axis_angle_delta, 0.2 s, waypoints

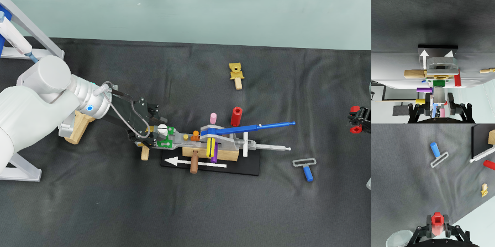R 576 -268 125, 32 33 -89, 25 88 42, 20. L 545 133 114, 4 -72 -69, 100 4 1, 29. Camera 141 45 955, 45 4 -89, 8 -100 0

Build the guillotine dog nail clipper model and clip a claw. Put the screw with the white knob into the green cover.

right position: 0.0 0.0 0.0; rotation: 0.34 -0.72 0.61 0.1; gripper: 0.6
left position: 0.1 0.0 0.0; rotation: 0.24 0.00 0.97 4.0; gripper: 3.0
